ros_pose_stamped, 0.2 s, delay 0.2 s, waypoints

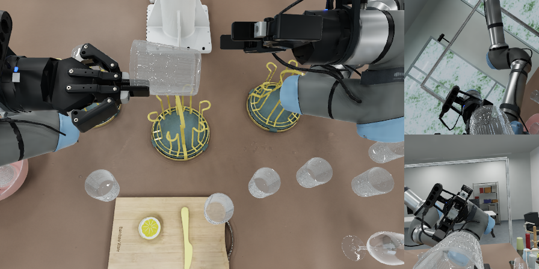R 618 -69 499, 2 100 -6, 100 -2 -8, 8. L 565 52 542, -1 -100 0, -57 0 -82, 88. Camera 834 -16 815, -40 9 -91, 7 100 7
right_pose: {position: {x: 0.6177, y: -0.0686, z: 0.4986}, orientation: {x: -0.540, y: -0.488, z: -0.470, w: 0.499}}
right_gripper: {position: 0.0077}
left_pose: {position: {x: 0.5650, y: 0.0520, z: 0.5419}, orientation: {x: 0.209, y: -0.675, z: 0.674, w: 0.215}}
left_gripper: {position: 0.0876}

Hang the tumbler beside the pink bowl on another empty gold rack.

right_pose: {position: {x: 0.5945, y: -0.0651, z: 0.5141}, orientation: {x: -0.488, y: -0.513, z: -0.484, w: 0.515}}
right_gripper: {position: 0.0000}
left_pose: {position: {x: 0.5649, y: 0.0521, z: 0.5421}, orientation: {x: 0.209, y: -0.676, z: 0.673, w: 0.215}}
left_gripper: {position: 0.0875}
